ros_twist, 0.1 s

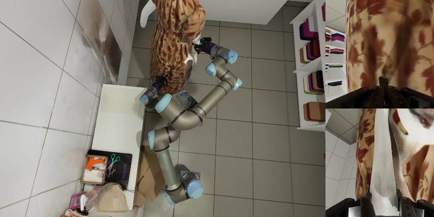R 87 -734 392, 66 -59 -47, 62 78 -10, 37. L 271 -581 109, -52 -83 -21, 85 -53 0, 0. Camera 250 -13 1454, 2 -20 -98, -100 -10 0

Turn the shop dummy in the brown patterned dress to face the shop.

right_twist: {linear: {x: -0.022, y: -0.011, z: 0.000}, angular: {x: 0.00, y: 0.00, z: -0.14}}
right_gripper: {position: 0.000}
left_twist: {linear: {x: 0.039, y: -0.088, z: 0.006}, angular: {x: 0.04, y: 0.00, z: 0.14}}
left_gripper: {position: 0.000}
